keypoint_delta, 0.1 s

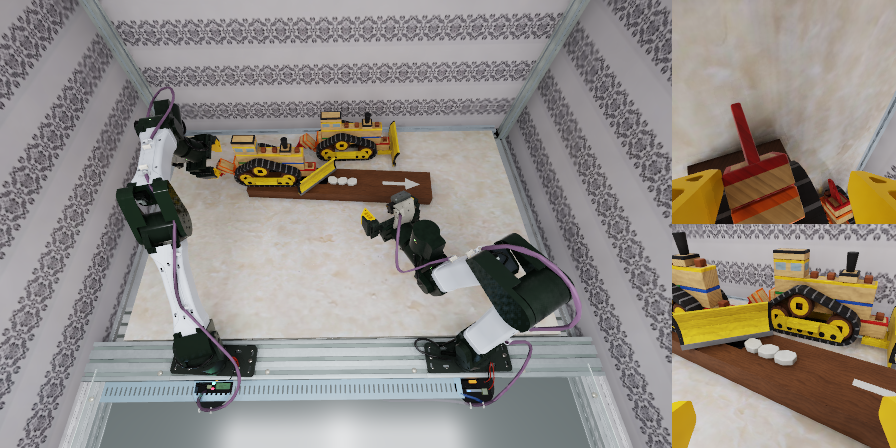R 114 717 461, -45 10 89, 89 -1 45, 93. L -370 750 645, 32 87 38, 1 -40 92, 63. Camera 848, -1 87 49, 100 1 0

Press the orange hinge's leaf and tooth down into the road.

R500500500504500502496500498 L501510496512500496512498485
